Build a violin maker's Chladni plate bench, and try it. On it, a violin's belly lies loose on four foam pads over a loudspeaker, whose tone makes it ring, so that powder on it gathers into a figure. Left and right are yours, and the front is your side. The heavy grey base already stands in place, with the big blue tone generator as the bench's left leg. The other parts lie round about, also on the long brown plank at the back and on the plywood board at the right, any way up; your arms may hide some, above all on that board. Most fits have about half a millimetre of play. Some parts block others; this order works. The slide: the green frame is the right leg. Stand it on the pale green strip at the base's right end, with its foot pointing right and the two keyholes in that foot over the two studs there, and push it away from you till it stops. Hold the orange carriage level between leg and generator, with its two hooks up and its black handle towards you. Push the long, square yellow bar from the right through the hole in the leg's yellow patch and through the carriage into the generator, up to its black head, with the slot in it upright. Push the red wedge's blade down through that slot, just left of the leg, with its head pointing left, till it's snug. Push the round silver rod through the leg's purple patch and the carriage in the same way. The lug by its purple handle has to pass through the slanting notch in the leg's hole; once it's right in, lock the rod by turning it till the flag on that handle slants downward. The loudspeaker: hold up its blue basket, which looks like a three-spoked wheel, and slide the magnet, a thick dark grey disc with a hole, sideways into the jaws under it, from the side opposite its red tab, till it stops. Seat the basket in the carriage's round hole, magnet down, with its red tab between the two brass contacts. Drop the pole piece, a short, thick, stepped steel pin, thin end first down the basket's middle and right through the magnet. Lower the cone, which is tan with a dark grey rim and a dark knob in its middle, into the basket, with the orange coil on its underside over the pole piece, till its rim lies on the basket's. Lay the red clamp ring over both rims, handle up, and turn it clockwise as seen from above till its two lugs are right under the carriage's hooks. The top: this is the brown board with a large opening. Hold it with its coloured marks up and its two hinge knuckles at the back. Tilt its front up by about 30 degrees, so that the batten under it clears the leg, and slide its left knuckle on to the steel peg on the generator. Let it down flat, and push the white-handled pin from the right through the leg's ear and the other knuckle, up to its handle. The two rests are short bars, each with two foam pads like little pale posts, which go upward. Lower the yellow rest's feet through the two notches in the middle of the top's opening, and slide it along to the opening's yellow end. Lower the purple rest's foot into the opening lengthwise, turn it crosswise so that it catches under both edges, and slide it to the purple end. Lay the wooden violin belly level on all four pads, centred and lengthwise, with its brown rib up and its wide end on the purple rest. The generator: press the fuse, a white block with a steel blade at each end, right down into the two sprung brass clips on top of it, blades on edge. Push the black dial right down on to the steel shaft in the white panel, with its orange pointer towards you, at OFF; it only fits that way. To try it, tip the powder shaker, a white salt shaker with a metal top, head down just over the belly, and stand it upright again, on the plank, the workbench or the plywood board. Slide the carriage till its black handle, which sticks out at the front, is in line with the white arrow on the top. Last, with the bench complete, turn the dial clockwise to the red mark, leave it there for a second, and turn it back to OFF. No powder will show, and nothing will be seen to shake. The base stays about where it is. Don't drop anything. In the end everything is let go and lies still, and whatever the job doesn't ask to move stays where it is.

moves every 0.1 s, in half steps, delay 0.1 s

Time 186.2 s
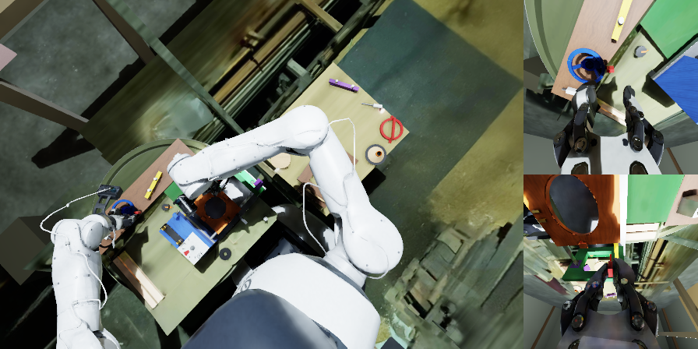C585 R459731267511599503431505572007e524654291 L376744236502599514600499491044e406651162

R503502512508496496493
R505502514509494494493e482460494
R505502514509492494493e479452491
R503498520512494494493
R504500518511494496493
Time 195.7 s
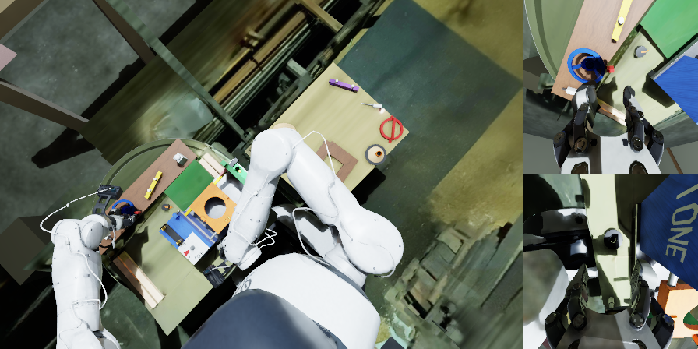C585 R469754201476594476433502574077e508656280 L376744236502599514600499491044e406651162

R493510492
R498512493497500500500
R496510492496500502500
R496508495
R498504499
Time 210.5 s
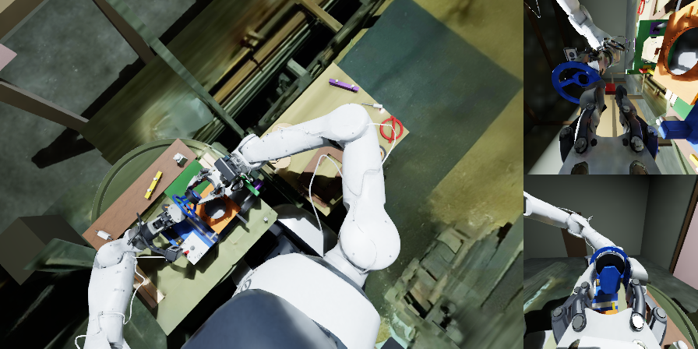C585 R448691251429465440435501576048e557667296 L439710245584500554500600500017e406666147

R500514500
R498516499
R498514499
R501514498
R501518498
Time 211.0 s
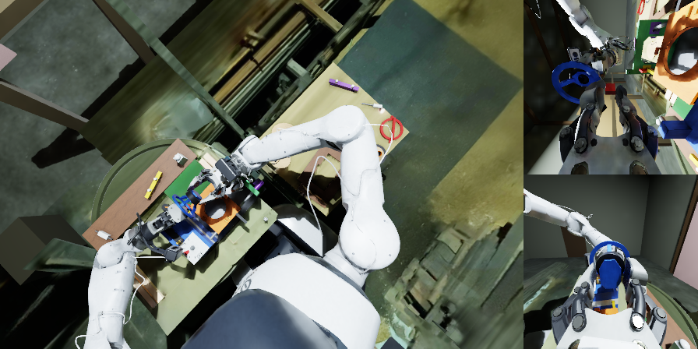C585 R447694251429464440435501576048e556668295 L439710245584500554500600500017e406666147

R500516500
R498510499
R500506497
R501506498
R501506498
R500506497
R500506497
R501506498
R501504498
R500504497
R500504497
R500504497
R500504497
R500504497
R501504498500500500516
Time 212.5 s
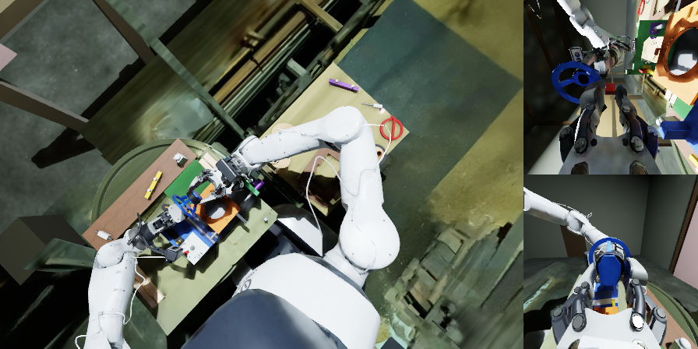C585 R447695252429464440435501576048e555669295 L439710245584500554500600500017e406667147

R501504498502500501516
R500504500500500500513
hold
hold
hold
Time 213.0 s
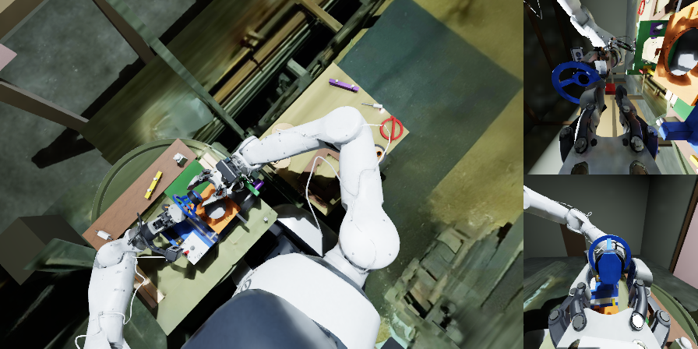C585 R447696251429464440435501576063e556669295 L439710245584500554500600500017e405665145

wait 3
R521508519 L507500498486490499490
R542520534 L514498495473480499490
R556534532506500495475 L520494487470478500490
R562538517509498492475 L522492487472480501490
R542522507506498495485 L516494489483490499490
R538520489509498492500 L514494491487492500490
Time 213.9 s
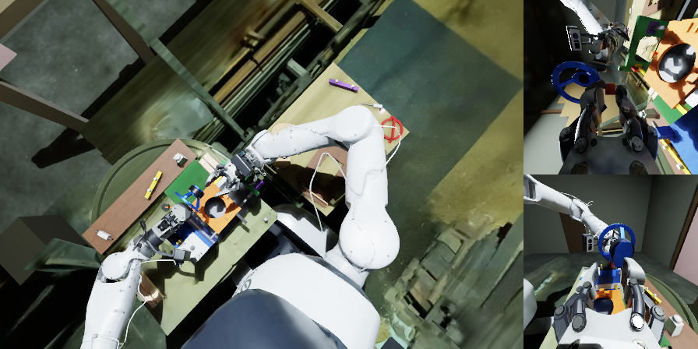C585 R459702256428469438434500575040e563667295 L442710245574513566502598479017e403658136

R547524471515496487500 L510498493482486501490
R555528467518496483500 L514496491480486500490
R555526467518496486500e563484490 L516496492478486499490
R555528467519496485500e564486486 L516498492478484499490
R550526470517496485500 L514496491482486501490
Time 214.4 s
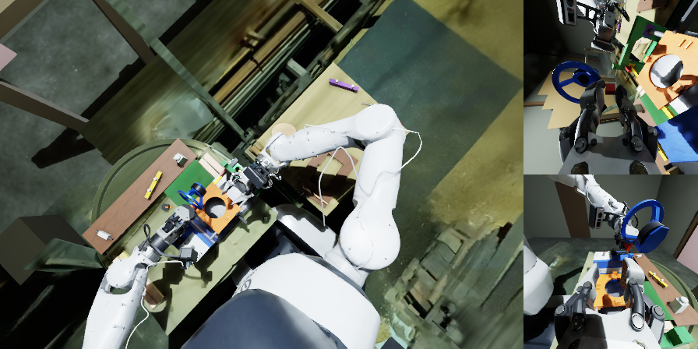C585 R471710249428488432431498573039e575663294 L445709244565526572506592462017e402653129

R550526470517496485500 L514498491480486500490
R553530470519494482500 L516498492478484499490
R545524474517496485500 L516498492483486499490
R544526476518496486500 L516498492480486500490
R551534473522494481500 L516502492474482501490
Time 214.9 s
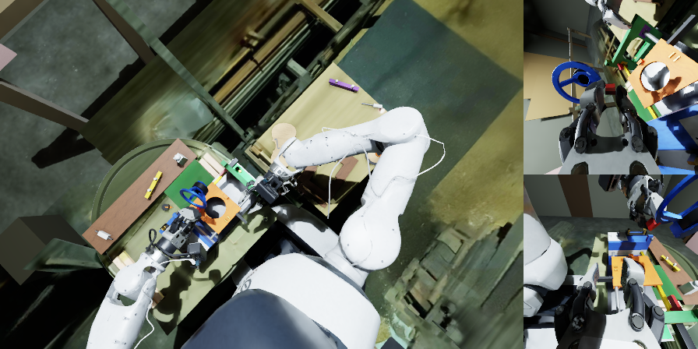C585 R484718242431510428428497569039e587659290 L448710242554539574513583446017e402649125

R537524481515496487500 L515498494483488499490
R533524483517496488500 L518498493483488499490e502502494
R542540481523494480500 L514504491473480502490e501502498
R545542484525494477500 L523504490470478500490
R540540487527492478500 L526506492471480498490
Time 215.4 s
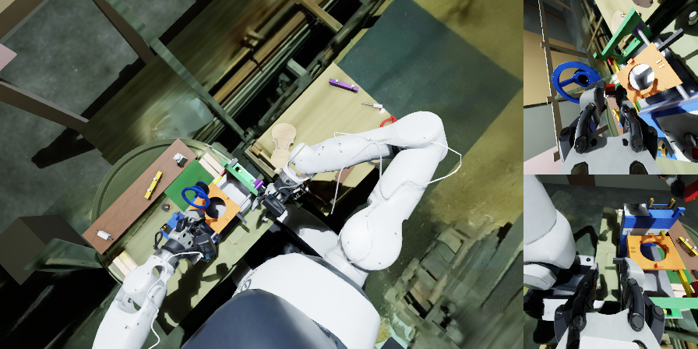C585 R497730236440538430424498564039e595655286 L451712240540559571526567430017e402648125

R533540493527492478500 L525506494472480501490
R528540496527494478500 L524506491472480501490
R523540500526494479500 L524508491472480501490
R520540503524492478500 L522512494472480501490
R515542507525492477500 L522512494472480501490
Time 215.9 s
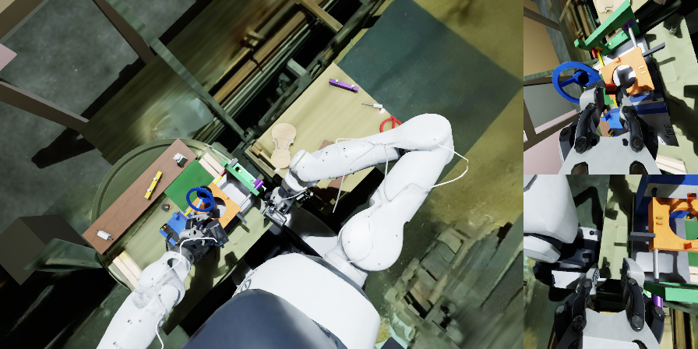C585 R504741236454564438420500560039e597655285 L455715238527575560540547422017e401647133

R510540510527492478500 L522514494472480501490
R506540512526490479500 L521516496472480501490
R505540514526490479500 L518516496472480501490
R501522508517496488500e478518509 L510508500484488501490e505510536
R498504503e498512499 L510510500484488501490e508514536
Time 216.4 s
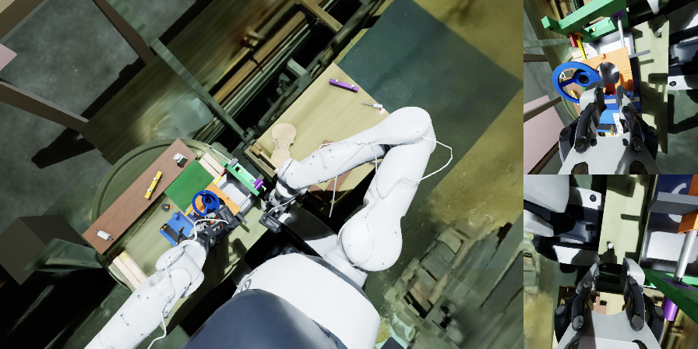C585 R507752239473584453416504555039e588657290 L460719235518589542555526421017e402647149

L512520494474480501490
L519522495473480499490
L514518498477484500490
L511516498482488501490
L507508500492492501490
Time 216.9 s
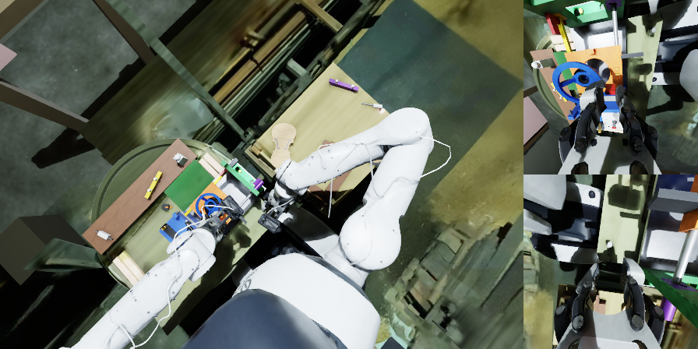C585 R507752240473585454416503555039e588658290 L464724234512596524568509427017e405649161

L506508499493494500490
L505510496487492500490
L507512498487490500490
L508512499487490500490e511484528
L505510496488492499490e511478526
